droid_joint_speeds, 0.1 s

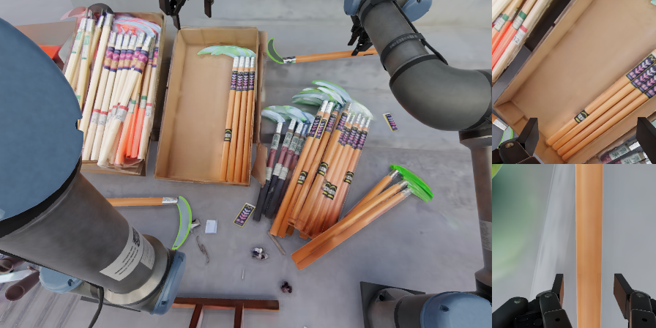R joints -78 -152 -25 -81 95 -96, 926 -273 224, 20 13 -97, 93 29 23, 49. L joints -92 -96 -78 -89 100 -53, 561 249 453, 13 16 -98, 77 -64 0, 88. Camera -22 16 738, 53 9 -84, 16 -99 0

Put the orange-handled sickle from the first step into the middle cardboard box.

[0.01, 0.00, -0.16, 0.17, -0.01, 0.00, 0.47, 0.00, 0.00, 0.00, 0.00, 0.00, 0.00, 0.00]
